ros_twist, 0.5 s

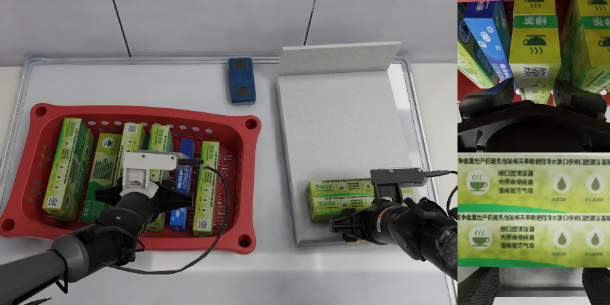R 238 -255 76, 32 0 -95, 1 -100 0, 68. L 320 129 94, 65 -8 -75, 11 99 -1, 48. Camera 7 0 868, 43 -1 -90, -3 -100 0

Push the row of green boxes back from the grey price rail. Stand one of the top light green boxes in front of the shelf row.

right_twist: {linear: {x: 0.048, y: 0.002, z: 0.000}, angular: {x: 0.00, y: 0.00, z: 0.00}}
right_gripper: {position: 0.066}
left_twist: {linear: {x: 0.000, y: -0.003, z: -0.011}, angular: {x: -0.01, y: 0.00, z: -0.01}}
left_gripper: {position: 0.009}
